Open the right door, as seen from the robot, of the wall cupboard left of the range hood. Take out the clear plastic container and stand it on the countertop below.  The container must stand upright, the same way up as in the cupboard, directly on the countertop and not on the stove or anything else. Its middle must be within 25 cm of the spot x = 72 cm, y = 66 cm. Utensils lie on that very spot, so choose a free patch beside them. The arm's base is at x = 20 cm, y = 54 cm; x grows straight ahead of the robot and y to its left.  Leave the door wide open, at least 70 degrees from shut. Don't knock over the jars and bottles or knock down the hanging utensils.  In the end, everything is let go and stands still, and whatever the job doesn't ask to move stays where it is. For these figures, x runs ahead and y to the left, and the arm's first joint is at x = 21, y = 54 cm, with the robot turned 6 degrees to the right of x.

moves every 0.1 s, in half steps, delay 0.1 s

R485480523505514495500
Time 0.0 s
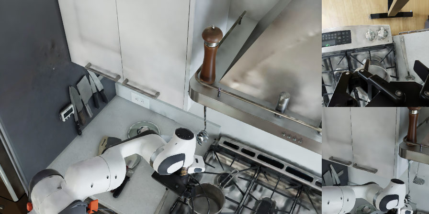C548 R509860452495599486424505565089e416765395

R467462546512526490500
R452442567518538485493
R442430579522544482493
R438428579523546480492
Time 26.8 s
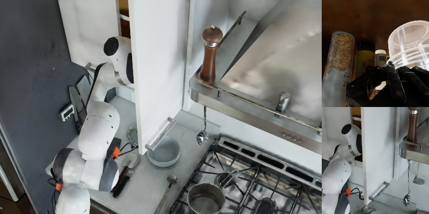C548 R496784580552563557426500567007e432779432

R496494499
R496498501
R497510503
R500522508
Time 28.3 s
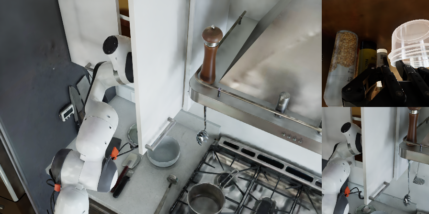C548 R495782578552564556426501567028e431778431

R500484508
R500484508
R502486509
R503492507
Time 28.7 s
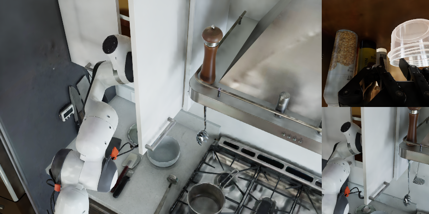C548 R495781578552564557426501567038e431778431

R503498507
R501500504
hold
hold
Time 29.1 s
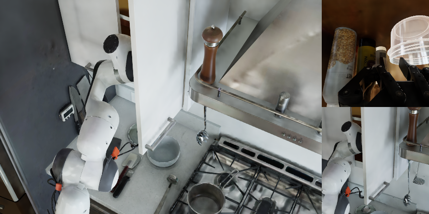C548 R495781579551564558425500566038e432779432

R501510504498500502500
R502518509495500503500
R503522513493500505500
R501516513
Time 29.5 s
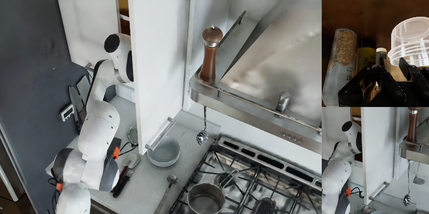C548 R496783579551566556425501567038e433780434

R501512515
R501512515497500503500
R501512513
R501514513495500503500
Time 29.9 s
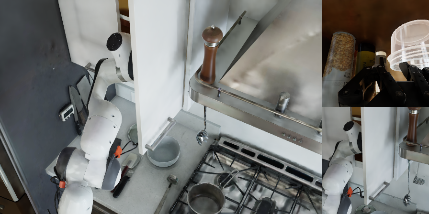C548 R496785580549567555425500567038e434782436

R501512513
R500506510
R498502508
R499498506
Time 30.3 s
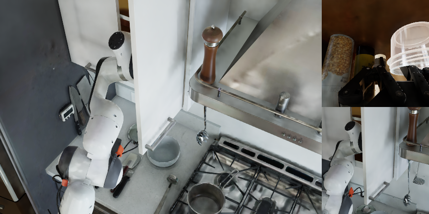C548 R497787582548569554425500566038e435784438

R497496503
R498496502
hold
hold
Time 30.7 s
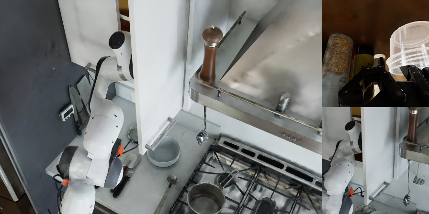C548 R496787582548569554425500566038e435784439

hold
R504500499
R504500499
R504500499
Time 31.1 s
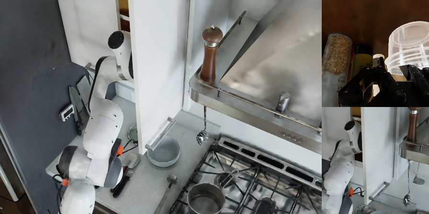C548 R496787582548569554425500566038e435784439

hold
hold
hold
R505496495500502500489
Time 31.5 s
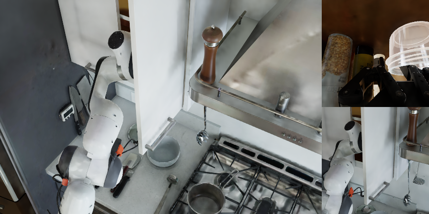C548 R496787582548569554425501566038e435784439

R506496493500502500489
R506496493500502500466
R503498495500500500474
R501500494500500500476
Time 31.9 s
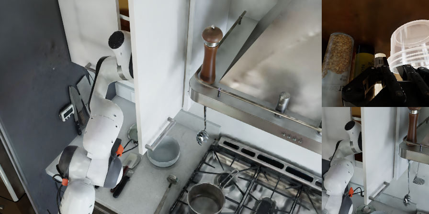C548 R497786582549569554425501567019e435784439

R501500494500500500486
R501500494500500502493
R501502494500500502493
R501502496500500502493
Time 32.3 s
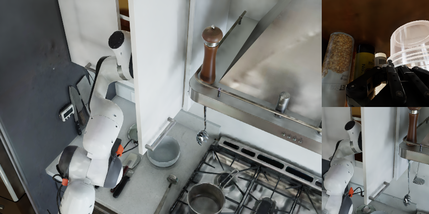C548 R497786582549569554425501567007e435784439

R499502496
R497504497
R497504497
R494504499
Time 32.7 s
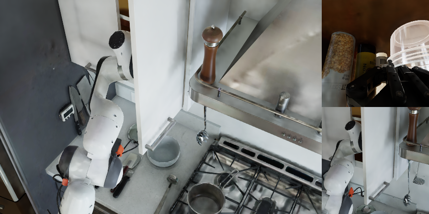C548 R498786581549569554426500567007e435784439

R494504499
R494504499
R494504499
R494502499
R496502499
hold
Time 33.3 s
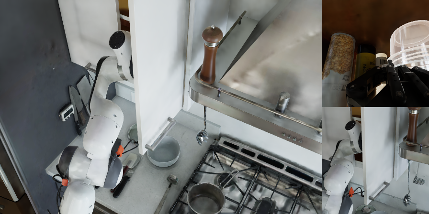C548 R497786581548569554426500567007e435784438

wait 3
R498496491
R495492485
R494490480
R496488483
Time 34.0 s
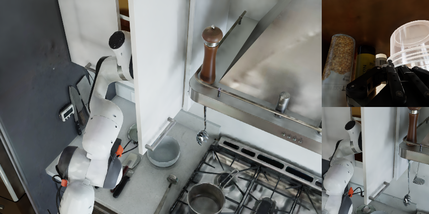C548 R496786580547570553425500567007e434783437

R497486485
R497484485
R497480485
R498478483
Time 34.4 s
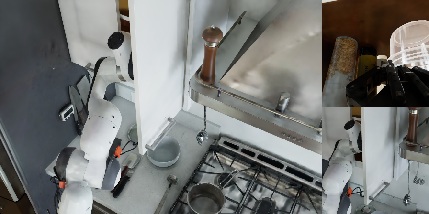C548 R496786578547571553425500567007e433781435

R499478487
R500480492
R501484496
R502486500
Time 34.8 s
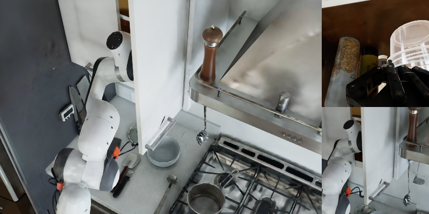C548 R495785576548571552426501567007e432780433

R503486503
R505484505
R505486505
R503488505
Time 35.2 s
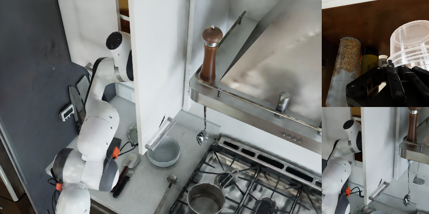C548 R495784575548570552426501567007e432779433

R503492505
R501496504
hold
hold
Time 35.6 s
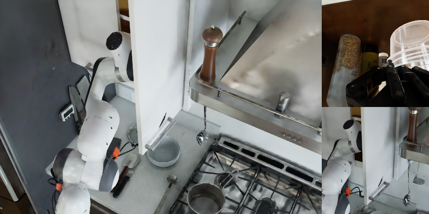C548 R495783576548569554425500567007e432779432

hold
R491498474500504500494
R484496443500508500494
R478496415500514500494
R480498422498514498494
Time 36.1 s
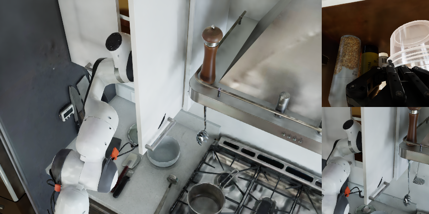C548 R495782574548569554426499567007e431777430

R475500410498518498494
R470504405498520500494
R467506397500522500494
R478506415500518500494
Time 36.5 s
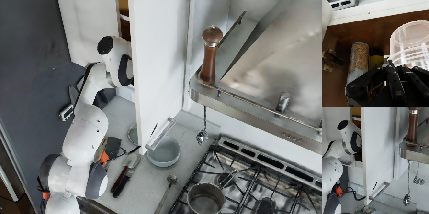C548 R490781563551570551429500571007e424772421

R477506411500520498494
R473506406502524498494
R469504399502526498494
R475502419502520498494
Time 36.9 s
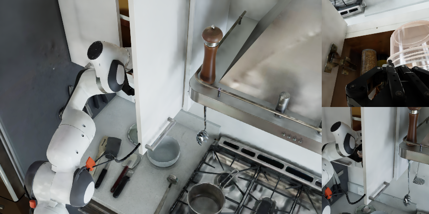C548 R485781551556570545436501577007e414768411

R474502414502522500494
R471504408502524500494
R467506399500528500494
R474506414500524502494
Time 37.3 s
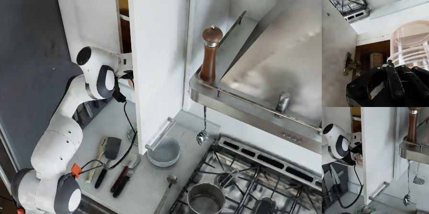C548 R480780541560569541443500582007e405766404

R476524415500526502494
R482542416500530502494
R482558412500534502494
R492572425500536500494
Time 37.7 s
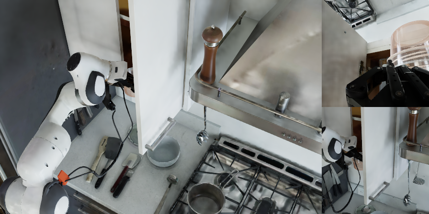C548 R476785531563570535452500588007e398766398

R499582438498534498494
R507588450499534496494
R510564463499526496494
R513562470499524494494
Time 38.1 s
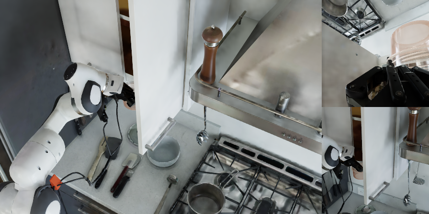C548 R474797525565571527462500593007e393767395

R514562472501526494494
R516574473502528492494
R513554480502522492494
R512556482502522492494
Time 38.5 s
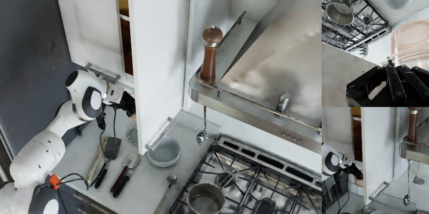C548 R475809522568571519473501596007e392767396

R514560485501522494494
R516574483501524494494
R515556489501520494494
R514560491501520494494
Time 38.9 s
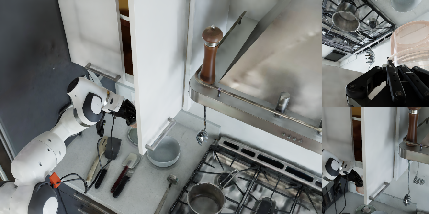C548 R476819518569571512482501598007e392767397

R516564491503522495494
R517576489503524495494
R514558493501520494494
R514560493501520494494
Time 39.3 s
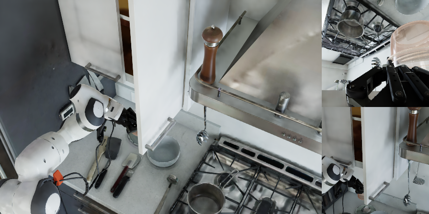C548 R477831516570571506491501600007e393767400

R514564493501520494494
R515576489501522494494
R512558492501518496494
R512560490501516496494
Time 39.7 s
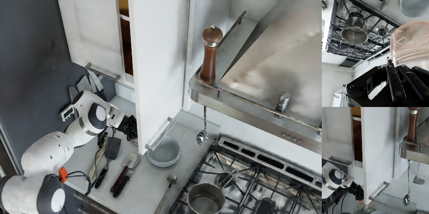C548 R477842514571571500499501600007e396767403

R513564488499514494494
R514574485499514494494
R510558490499512494494
R510560492501508494494
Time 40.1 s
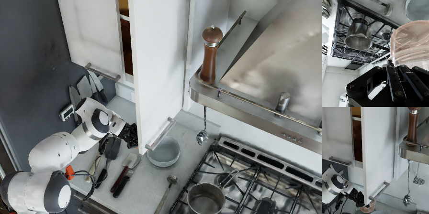C548 R478853511570571495505501600007e400767406

R510564492501506494494
R511578488503504495494
R509560496
R509566496
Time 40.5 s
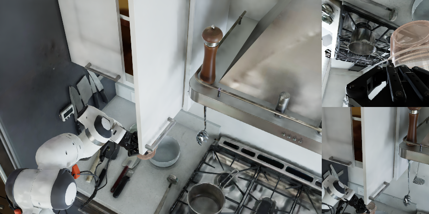C548 R478864508571570493508502600007e403767408

R509570498
R507582495
R506564499
R506568499
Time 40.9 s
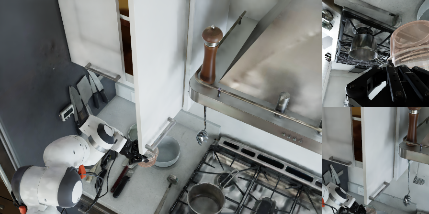C548 R479875505571570492509502600007e408767410

R508572500
R507584497
R506568501
R505572503
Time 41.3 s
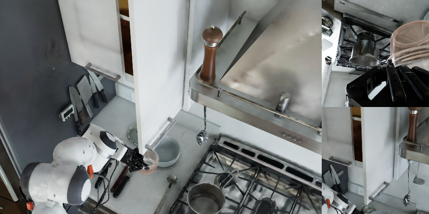C548 R479887502571570492509503600007e415768414

R505576503
R506588499
R508570502
R510574502
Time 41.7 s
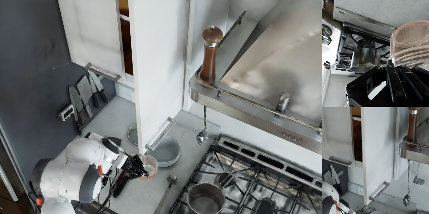C548 R479896500571570493508502600007e421770417

R509578504
R509584504
R507570506
R506564510
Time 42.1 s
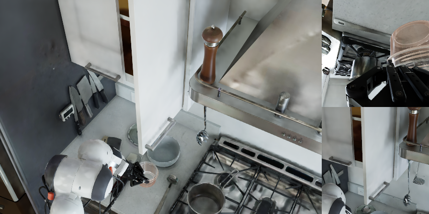C548 R478909498570571493508502600007e430774422

R507554514501502494494
R511546517502500492494
R512540519504500493494
R512534519504500493494
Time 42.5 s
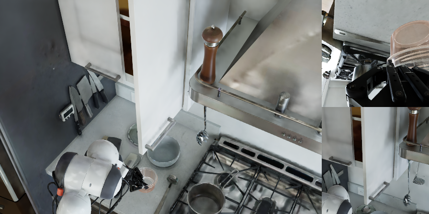C548 R478916497570571493508502600007e436777426

R514528519504502493494
R514524519504502493494
R514522519504500491494
R514520519504500491494
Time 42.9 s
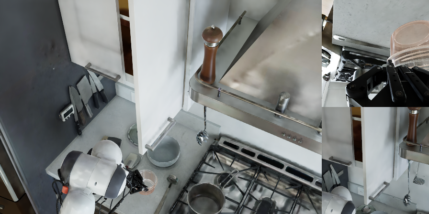C548 R477921496569572493508502600007e439780428

R512520519504500491494
R514514519504500493494
R514510519504500493494
R516504520504500493494
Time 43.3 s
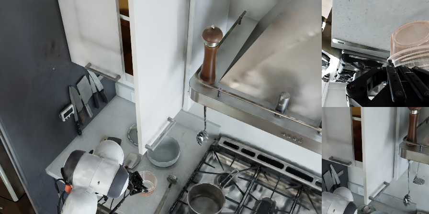C548 R477923496569572493508502600007e441781430

R516502520504500491494
R514500519504500491494
R515500518504500491494
R511502515503500495494
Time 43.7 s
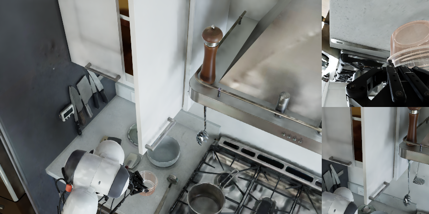C548 R478923497570571493508502600007e441782430

R506502510
R505502505
hold
hold
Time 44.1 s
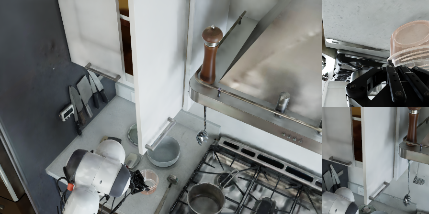C548 R479923499572570494508500600007e442783431

hold
hold
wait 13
R498498500500500500531
R498498500500500500531
